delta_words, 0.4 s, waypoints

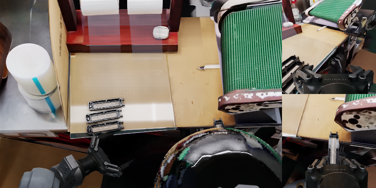R 262 1123 306, -8 86 51, 98 -1 17, 31. L -52 1098 292, 72 47 51, 58 0 -81, 102. Camera 1161, 0 92 39, 100 0 0

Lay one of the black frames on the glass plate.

R left 106 up 7 away 48 ccw 13 tipleft 1 close 31 L right 0
